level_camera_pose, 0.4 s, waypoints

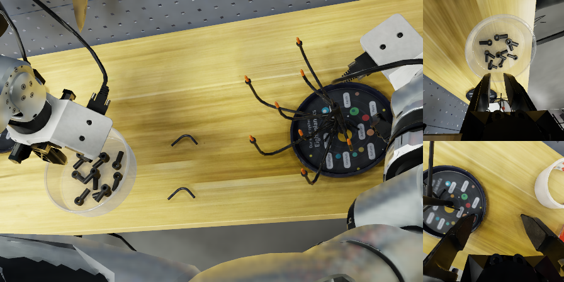R 5 681 351, -16 87 46, 89 -7 45, 82. L -419 633 334, -16 99 2, -34 -4 -94, 22. Camera 697, -30 85 43, 94 33 0
R501670338484587546589493545082 L395658334484599502466496406022

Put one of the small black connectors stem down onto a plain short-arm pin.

R501671337484588545589493545082 L393659338486599510431497428022
